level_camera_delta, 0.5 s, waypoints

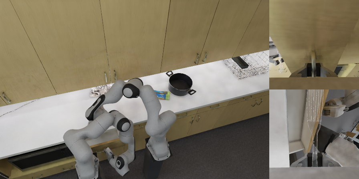R -375 1489 749, -25 67 -70, 47 -54 -69, 10. L -266 1657 680, -70 5 71, 1 100 -6, 8. Camera 1541, 0 76 65, 100 0 0

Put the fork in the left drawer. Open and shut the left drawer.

R500499501500499501530 L500500500500500500492
